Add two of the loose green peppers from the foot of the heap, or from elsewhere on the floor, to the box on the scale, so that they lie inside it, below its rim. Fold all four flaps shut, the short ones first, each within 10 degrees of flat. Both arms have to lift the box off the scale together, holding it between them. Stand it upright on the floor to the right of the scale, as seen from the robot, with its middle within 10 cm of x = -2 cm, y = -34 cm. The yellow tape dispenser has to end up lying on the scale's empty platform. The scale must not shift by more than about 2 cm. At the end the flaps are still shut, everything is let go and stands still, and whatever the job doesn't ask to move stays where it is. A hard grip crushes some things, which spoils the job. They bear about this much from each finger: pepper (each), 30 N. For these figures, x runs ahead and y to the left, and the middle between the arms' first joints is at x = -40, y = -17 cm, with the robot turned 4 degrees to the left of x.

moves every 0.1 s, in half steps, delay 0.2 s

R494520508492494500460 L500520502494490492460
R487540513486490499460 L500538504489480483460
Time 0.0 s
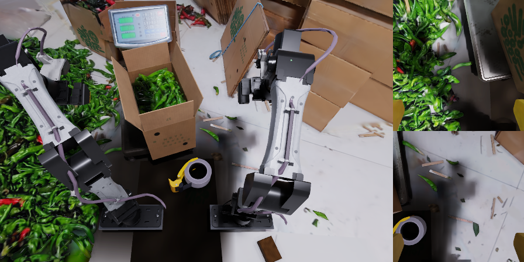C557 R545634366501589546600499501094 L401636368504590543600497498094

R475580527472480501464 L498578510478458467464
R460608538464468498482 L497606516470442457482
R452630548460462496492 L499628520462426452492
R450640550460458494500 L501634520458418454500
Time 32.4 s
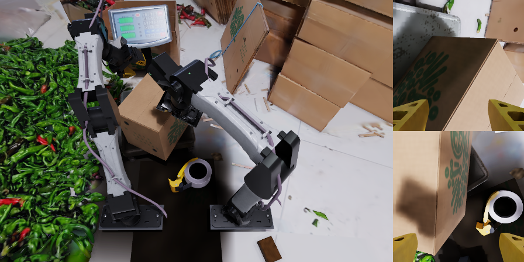C557 R485645362487593536591525468070 L443652418555578531577439519057

R530512590495384482500 L464462416544568534500
R528514589500380490500 L464470410544572540500
R526518587506380496500 L462488410542574542500
R524520585512380501500 L460502410538576544500
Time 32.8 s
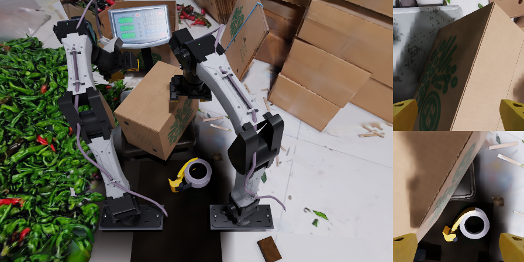C557 R492646376484596523598512514070 L438648408553580529585448489070

R524522585520382507500 L460510408534578542500
R524522583526382511500 L460510408534580542500
R524522583531386513500 L462514404532580540500
R522522581537390516500 L464516404530582539500
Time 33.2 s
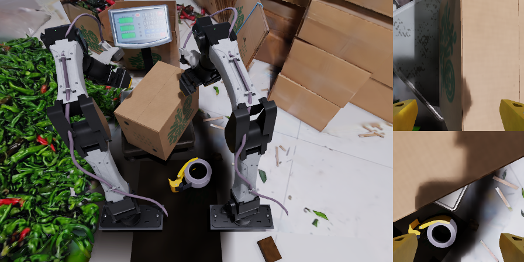C557 R497649390472595516576512564070 L433648393546585525582470451070

R520522579545394518500 L468518412526578535500
R520524575549398520500 L470520422523574531500
R515520561543418518500 L477518443515558523500
R512516547535436516500 L482514459511544517500
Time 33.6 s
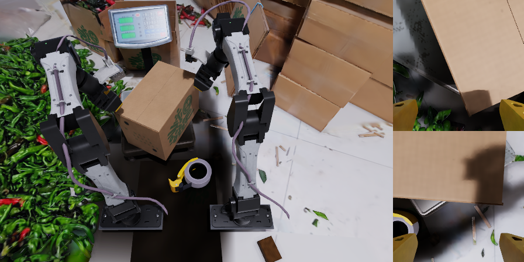C557 R503652403457589514533501594070 L429651377539590520561491421070

R505510528522460511500 L489508477508528508500
R503506518514478509500 L491502488504516502500
R504508510504490504500 L492500494502508500500
R508512506 L494500496
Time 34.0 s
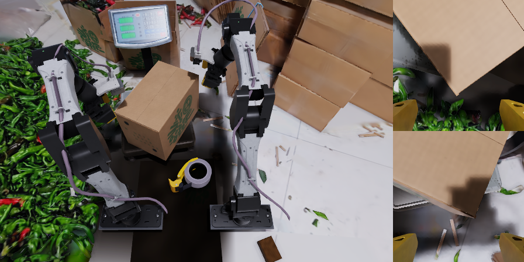C557 R504654410446583515503484599070 L428653371535592517543500410070

R510514508 L494498496
R510512510 L496498496
R510512508 L496498498
R506510506
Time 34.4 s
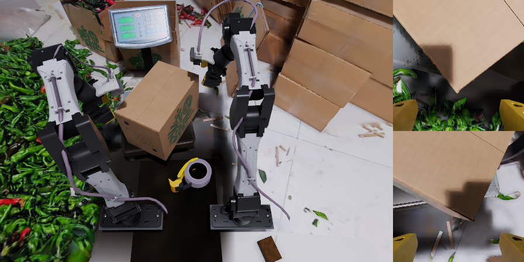C557 R504653410445582515499482598070 L427653371534592517541502409070

R502506504
hold
L502498504
L502498504
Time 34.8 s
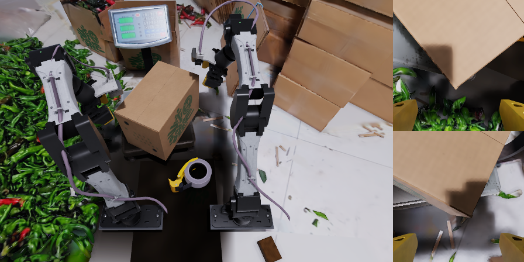C557 R505655411445582514500483599070 L426653371534592517540501409070

L502498504
hold
hold
hold
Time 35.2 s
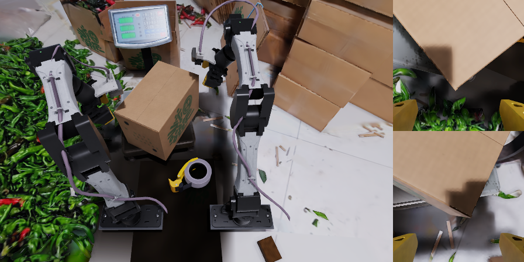C557 R505655411445582514500483599070 L426653371535592517540501409070

hold
hold
hold
hold
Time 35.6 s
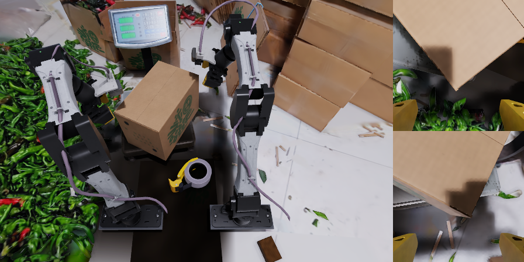C557 R505655411445582514500483599070 L427652371535592517540502409070

hold
R496514502496498500500 L504518502496502502500
R490530504490496498500 L508532504494504506500
R482552509484494495500 L514556503490508508500
R475568511482494495500 L518576501485508511500
R474570509490494496500 L518584497486506509500
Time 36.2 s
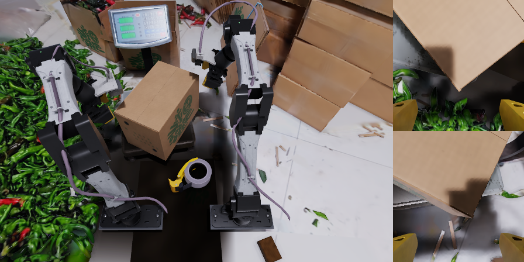C557 R505657412445583511500487599070 L426654372535592518540503408070

R472564501496496496500 L514582495490502508500
R476552493 L510568490492500506500
R483530483 L511552488492500504500
R485496487 L513530489494500504500
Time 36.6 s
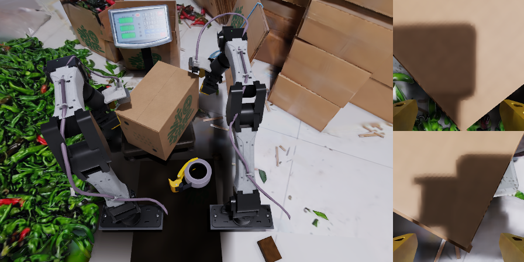C557 R501672414445583503498495600070 L429665374533593514537501407070

R482476489506498496500 L515518487496500504500
R480466493508498496500 L521512487496500506500
R476466497510498496500 L525510485
R468466500510500498500 L533504486
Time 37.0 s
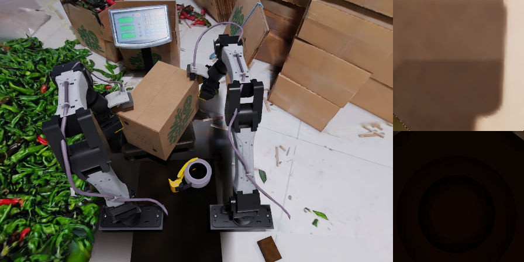C557 R500677413445584500498498600070 L430670373533594512537498407070

R462464502512500499500 L539502484498500504500
R439456481510494508500 L552494500502502494500
R422448456505488516500 L561488519507502484500
R395440441503480528500 L577480524511506473500
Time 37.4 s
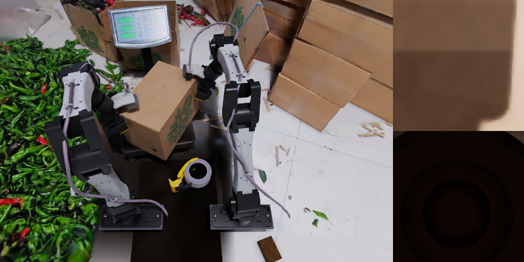C557 R496677413446584500497498600070 L434671372533594510536497407070

R367432426496474538500 L595470526516510463500
R364430421492472542500 L601466531516512459500
R358428415490472548500 L606462537518512455500
R360428419490474548500 L606462537518512455500
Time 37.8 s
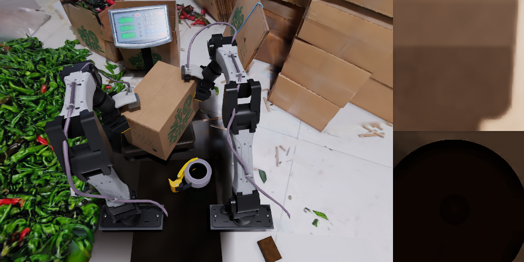C557 R495677412447585501496496600070 L435671373532594511538497407070

R363430423490474546500 L604462537518512455500
R365432428490476544500 L604462537518512455500
R365430430492476546500 L604462537518512455500
R365430430492476546500 L604462537518512455500
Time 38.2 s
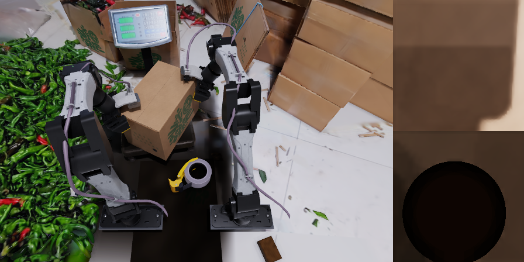C557 R495676411447585500495496600070 L435671373532594510538498407070

R367430430492476546500 L604462537518512455500
R367432428490476544500 L604462537518512455500
R365432428490476544500 L604462537518512455500
R365430430492476546500 L604462537518512455500
R355404425496472552500 L612446541524512451500
R346380419499470560500 L618432546531514447500
R342356418505468566495 L622420550535514446495
R338334416509466570495 L624408552539514444495
R340312412511466573495 L624392552541514444495
R338288412514464577507 L626376552543516442507
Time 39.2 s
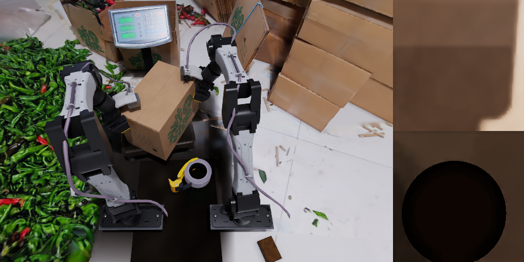C557 R495676411447585501495496600070 L435671373532594511538498407070

R338278412514464577500 L626366550543516442500
R338270412516464577500 L624364548541516442500
R334274412516462579500 L624368546541514442500
R332280408514460581500 L622374544539514444500
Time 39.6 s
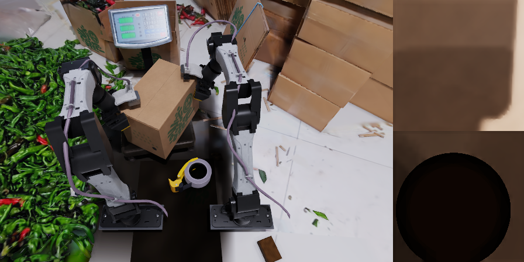C557 R495673411448586502496496600070 L435667374532594512537499407070

R332286406512460581500 L622376540537516444500
R330294404508460580500 L622376540537516444500
R330310406508458582500 L620390542537514444500
R328324406508458582500 L620402542537516444500
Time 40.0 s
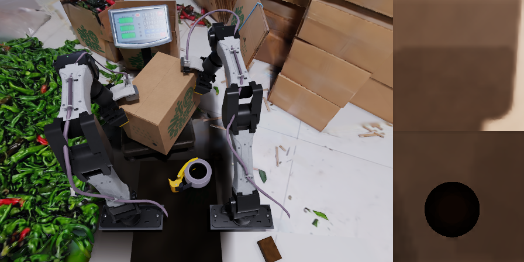C557 R496665411449586505497492600069 L436661374532594513537500407070

R328332404506458582500 L620408542535516444500
R328332404506458580500 L620408542535516444500
R328332404506458580500 L620408540537516444500
R330330404506458582500 L620408540537516444500
